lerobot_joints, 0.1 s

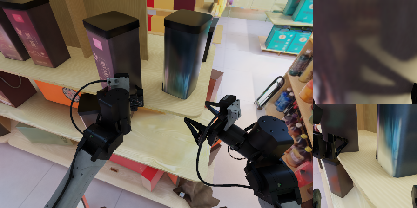R joints 8 51 88 -37 -33 0, 213 -106 419, 75 67 0, 67 -75 0, 98. L joints -33 71 98 -34 -40 -2, 337 146 411, 99 13 -9, 13 -99 -4, 98. Camera -121 29 794, 70 -1 -71, -1 -100 0
{"right_j1.pos": 8.4, "right_j2.pos": 51.1, "right_j3.pos": 87.5, "right_j4.pos": -37.0, "right_j5.pos": -33.1, "right_j6.pos": -0.1, "right_grip.pos": 100, "left_j1.pos": -32.7, "left_j2.pos": 71.4, "left_j3.pos": 98.4, "left_j4.pos": -33.6, "left_j5.pos": -39.6, "left_j6.pos": -1.7, "left_grip.pos": 100}

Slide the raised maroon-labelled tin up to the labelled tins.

{"right_j1.pos": 8.4, "right_j2.pos": 51.1, "right_j3.pos": 87.5, "right_j4.pos": -37.0, "right_j5.pos": -33.2, "right_j6.pos": -0.1, "right_grip.pos": 100, "left_j1.pos": -30.0, "left_j2.pos": 74.4, "left_j3.pos": 101.7, "left_j4.pos": -31.2, "left_j5.pos": -37.6, "left_j6.pos": -1.4, "left_grip.pos": 100}
